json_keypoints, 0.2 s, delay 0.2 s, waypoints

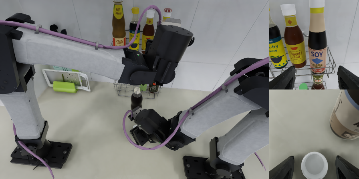R 138 -30 16, 48 49 -73, 72 -70 1, 53. L 279 -94 346, 100 -7 -6, -7 -100 -3, 56. Camera -170 -30 548, 72 4 -69, 9 -100 4
{"right": {"points": [79.6, -88.7, 103.5, 111.5, -5.1, 15.6, 163.9, -55.9, 16.7]}, "left": {"points": [159.9, -85.9, 353.9, 276.9, -131.5, 345.1, 282.0, -56.0, 347.5]}}

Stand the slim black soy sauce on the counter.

{"right": {"points": [79.3, -89.4, 117.8, 111.2, -4.7, 30.8, 164.2, -56.2, 31.5]}, "left": {"points": [215.6, -90.5, 354.0, 332.4, -136.6, 345.2, 337.8, -60.7, 347.4]}}
